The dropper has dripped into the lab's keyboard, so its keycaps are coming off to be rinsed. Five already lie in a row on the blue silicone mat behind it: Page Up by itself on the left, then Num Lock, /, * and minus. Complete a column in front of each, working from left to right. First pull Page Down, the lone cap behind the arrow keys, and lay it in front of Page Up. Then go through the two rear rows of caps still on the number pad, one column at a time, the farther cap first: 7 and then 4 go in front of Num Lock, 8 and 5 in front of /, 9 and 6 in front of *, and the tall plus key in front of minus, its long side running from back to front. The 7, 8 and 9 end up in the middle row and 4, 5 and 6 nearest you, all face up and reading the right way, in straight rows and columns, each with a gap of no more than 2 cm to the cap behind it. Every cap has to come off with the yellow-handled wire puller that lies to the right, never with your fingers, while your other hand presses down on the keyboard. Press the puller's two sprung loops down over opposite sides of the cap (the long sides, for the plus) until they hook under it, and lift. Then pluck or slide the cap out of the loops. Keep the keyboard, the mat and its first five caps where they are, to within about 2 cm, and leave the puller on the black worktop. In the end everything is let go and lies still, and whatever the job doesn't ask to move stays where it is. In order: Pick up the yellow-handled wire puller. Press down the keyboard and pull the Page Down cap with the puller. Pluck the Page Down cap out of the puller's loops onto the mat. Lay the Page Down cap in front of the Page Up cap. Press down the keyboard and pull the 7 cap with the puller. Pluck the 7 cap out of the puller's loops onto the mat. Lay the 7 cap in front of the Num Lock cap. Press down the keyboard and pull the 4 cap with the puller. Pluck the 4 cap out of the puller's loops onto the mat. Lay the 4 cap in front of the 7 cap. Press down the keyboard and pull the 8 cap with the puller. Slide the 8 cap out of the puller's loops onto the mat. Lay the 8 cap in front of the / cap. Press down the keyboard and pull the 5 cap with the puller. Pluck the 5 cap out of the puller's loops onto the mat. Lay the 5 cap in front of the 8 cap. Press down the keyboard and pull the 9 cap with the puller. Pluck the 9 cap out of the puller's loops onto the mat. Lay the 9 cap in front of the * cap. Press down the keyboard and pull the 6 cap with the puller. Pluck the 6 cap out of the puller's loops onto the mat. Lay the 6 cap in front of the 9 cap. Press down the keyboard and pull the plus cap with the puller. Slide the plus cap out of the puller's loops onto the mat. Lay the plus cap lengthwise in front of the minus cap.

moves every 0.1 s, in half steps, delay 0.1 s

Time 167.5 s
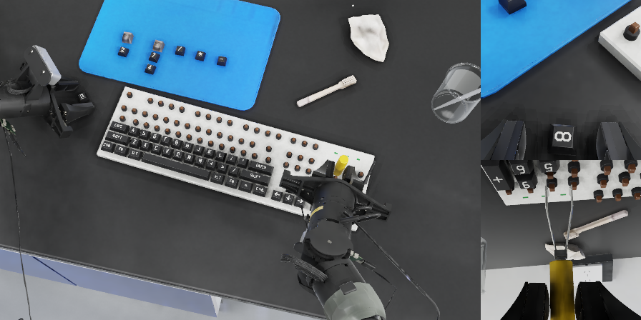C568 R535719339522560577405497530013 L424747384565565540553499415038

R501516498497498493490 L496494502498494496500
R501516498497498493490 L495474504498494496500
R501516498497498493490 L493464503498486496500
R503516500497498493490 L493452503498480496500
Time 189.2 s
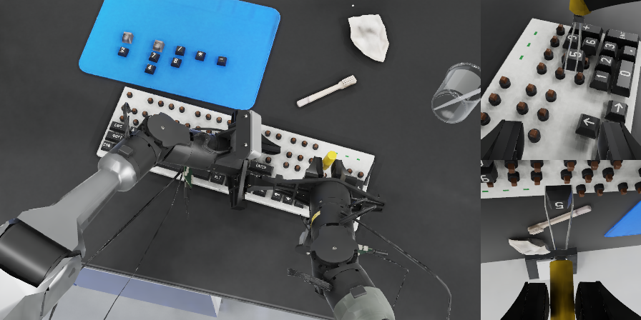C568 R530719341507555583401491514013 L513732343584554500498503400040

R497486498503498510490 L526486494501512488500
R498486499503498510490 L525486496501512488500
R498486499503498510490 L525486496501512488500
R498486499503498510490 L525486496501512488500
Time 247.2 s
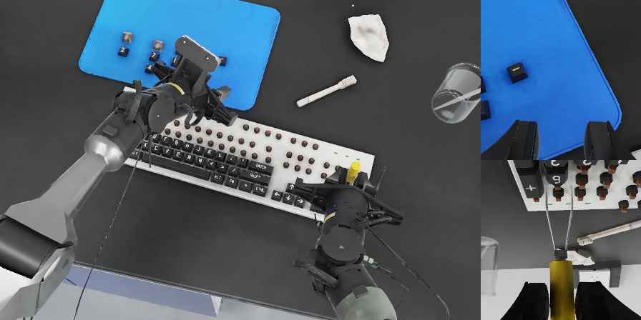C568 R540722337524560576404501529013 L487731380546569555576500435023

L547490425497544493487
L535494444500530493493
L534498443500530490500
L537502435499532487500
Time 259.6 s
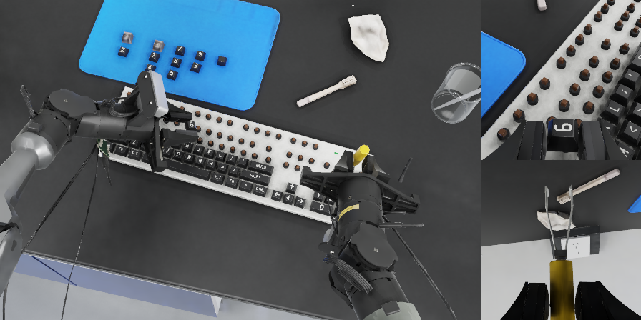C568 R540706337515556581403493523013 L475732362580557519523499403016

R519538508491506496490 L439494523490482497490
R516538509492504497490 L434492526490482497490
R517540510494506495490 L428490532492480497490
R513534509495504496490 L443488528494484495490
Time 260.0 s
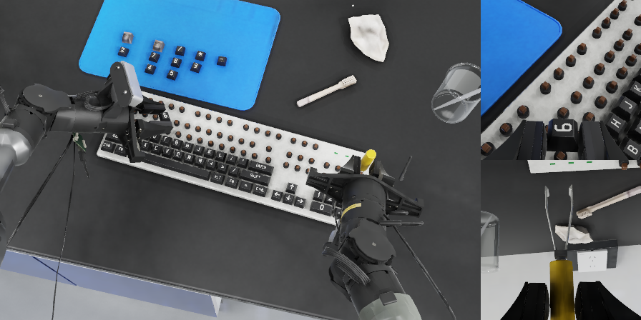C568 R544711337520559578404497527013 L464733367576560524533497405016

R507532507 L440488528494482495490
R504534505 L435488532494482498490
R502538504 L428490535494480498490
R499536504496498499490 L443492528494484495490
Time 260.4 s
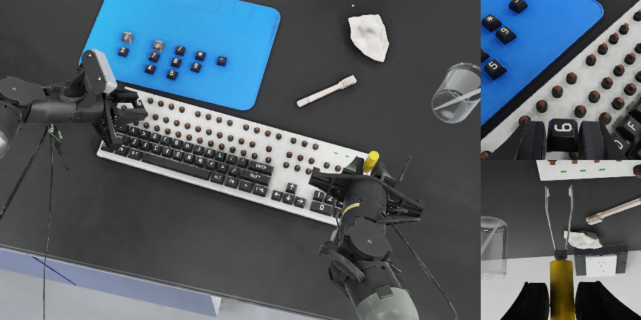C568 R546715338524559577405499530013 L452731372572563531541497409016

R498532503 L442506525492486494490
R495528504 L436518528492486494490
R495528504 L438526527492488494490
R495524504 L434530526493488493490
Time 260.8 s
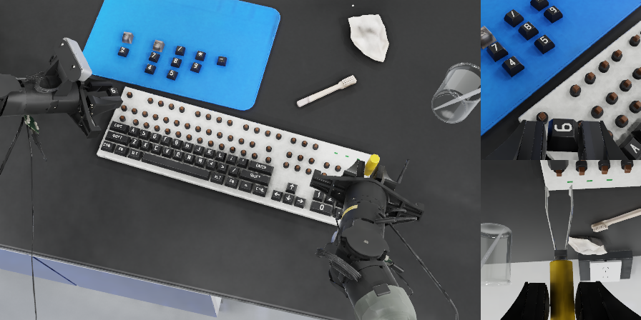C568 R547718338525560576405500531013 L441732378568564536549498413016

R493520503 L431532527496490492490
R493518503 L438530524496492492490
R495516504 L449534520496494492490
R495516504 L458538517496496492490
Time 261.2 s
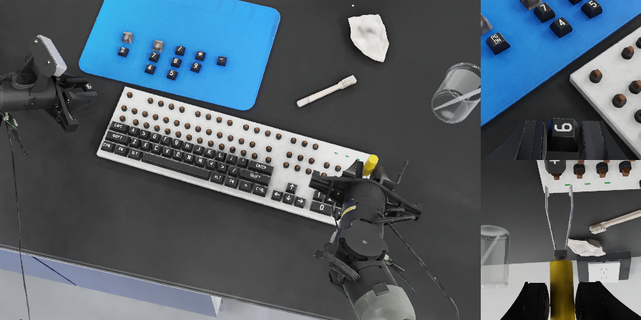C568 R546718338524560577405500530013 L429737382565565539554497416016

R496516502 L479538509496498492490
R496516502 L492538501499500492490
R493516503 L502532497499500492490
R493516503 L507530497499500492490
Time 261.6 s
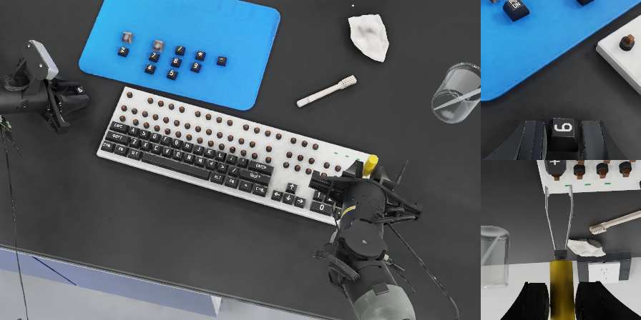C568 R546718338524560576405500530013 L424744384564566539554497416016

R494514501 L507528497498498489490
R496516502 L507526497497496488490
R496516502 L507516497497496488490
R494516501 L505514496495496489490
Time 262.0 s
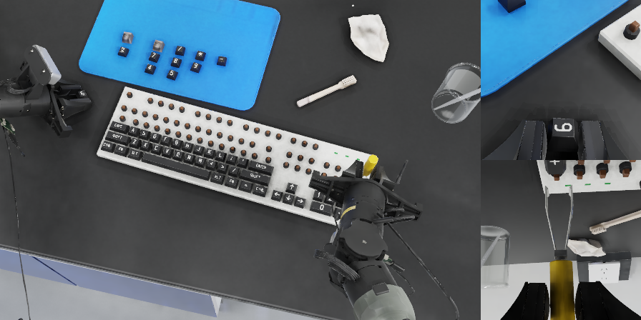C568 R546718338524560576405500530013 L424747384565566539553498415016

R494516501 L505514494494496491523
R496514502 L505514494494496491523
R495514504 L505514494494496491518
R493514503 L506516492493498490500
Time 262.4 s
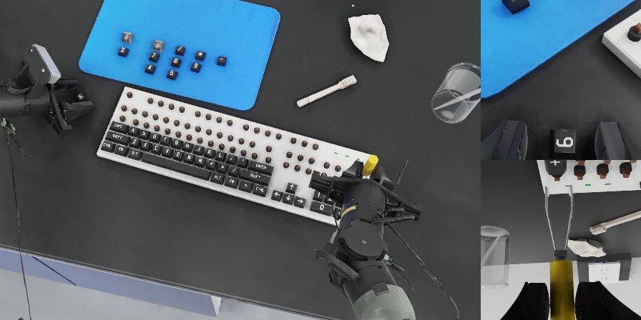C568 R546719338524560576405500530013 L424747385564565540554498416037

R495514504 L507516490493498490500
R495514504 L507514490493498490500
R493514503 L507516490493498490500
R493514503 L507498490493498490500
R495514504 L506480492494498491500
R495514504 L506468492494492491500
R493514503 L505456494494486491500
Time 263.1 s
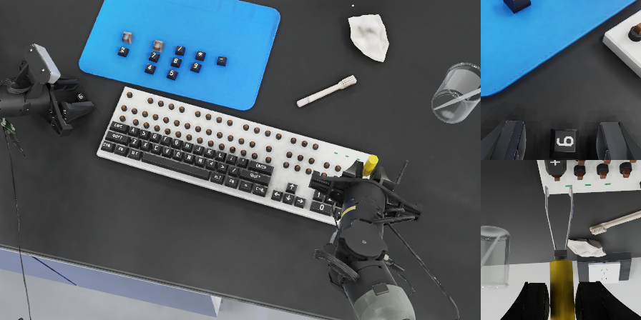C568 R546719338524560576405500530013 L424747384564566540555498416038

R493514503 L504462495496472492500
R495514504 L502476494497462493500
R495514504 L504490495496456495500
R493514503 L502494497496452492500
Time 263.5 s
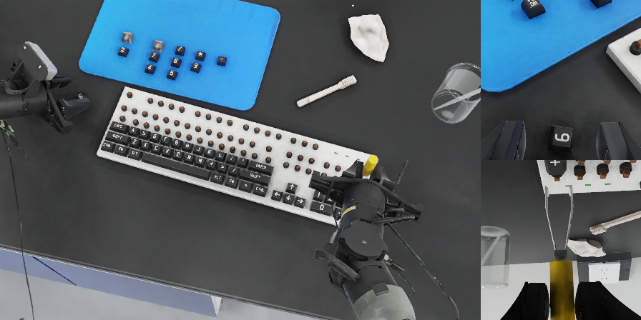C568 R546719338524560576405500530013 L423742383557567547565498424038

R493514503 L500494500497452493500
R495514504 L498496499497450493500
R495514504 L497500500495452496500
R493514503 L496502499493452500500
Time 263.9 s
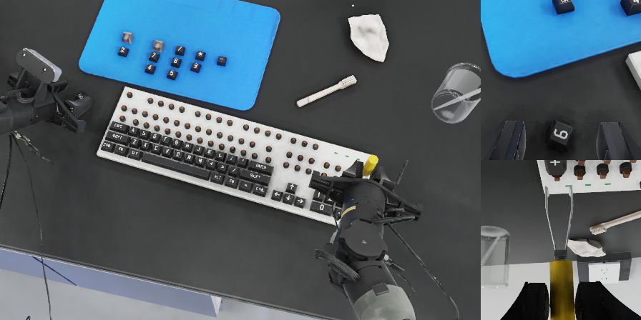C568 R546719338524560576405500530013 L423742383543568559582499442038

R493514503 L492498504488454503500
R495514504 L488496506484454508500
R495514504 L490494507481458509500
R493514503 L492488514483460510500
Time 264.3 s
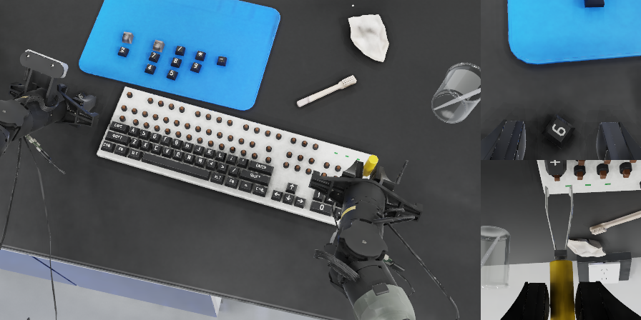C568 R546719338524560576405500530013 L423742382527575561593497462038

R493514503 L494484515493458507500
R495514504 L495488511496458505500
R495514504 L497494508504458501500
R493514503 L500490510510458500500
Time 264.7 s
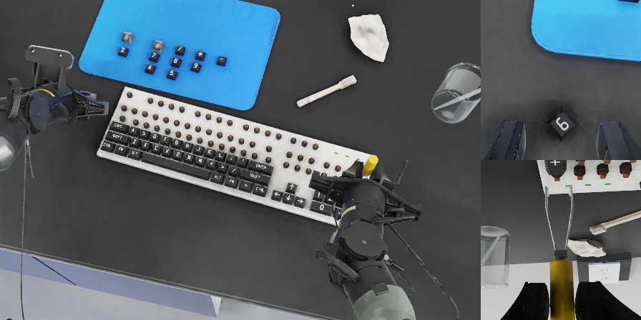C568 R546719338524560576405500530013 L423742382510582557599499484038

R495514504 L501490508516458502500
R495514504 L504492505522462504500
R493514503 L503494502526464504500
R493514503 L503494502530466507500
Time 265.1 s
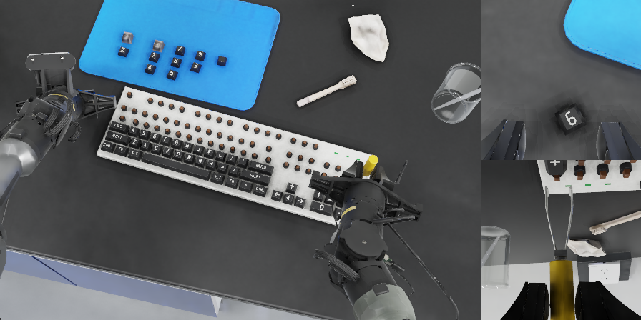C568 R546719338524560576405500530013 L422742381491579560599503511038

R495514504 L505492504529466508500
R495514504 L503492502526464509500
R495514504 L500494500516462509500
R493514503 L494502498507460510500
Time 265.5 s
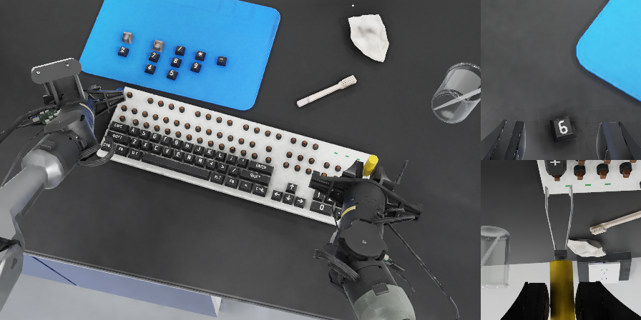C568 R546719338524560576405500530013 L424740381476569568595500532038

R495514504 L492502501502462511500
R496512502 L490498500500464510500
R496510502 L488500499499476509500
R496508502 L486502499499488509500
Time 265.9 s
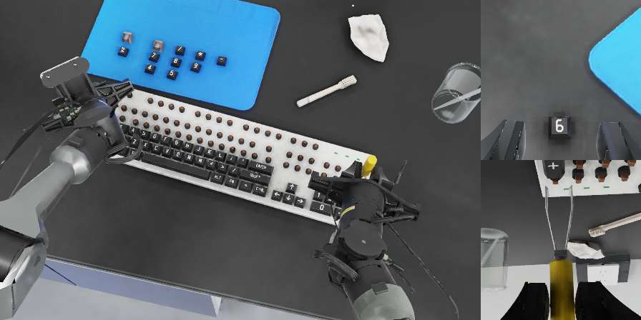C568 R546719338524560576405500530013 L425739381462568563586501551038

R497508500 L484504501500496510500
R497508500 L486502502499500512500
R496508502 L486502502499500512500
R497508500 L486502502501502513500
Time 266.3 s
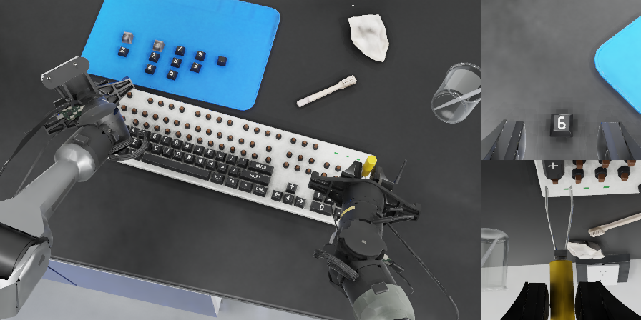C568 R546719338524560576405500530013 L425740381460568561584500555038

R497508500 L486502502501502513500
R496508502 L486502502499502512500
R496508502 L486502502499504512500
R497508500 L486502502499504514500
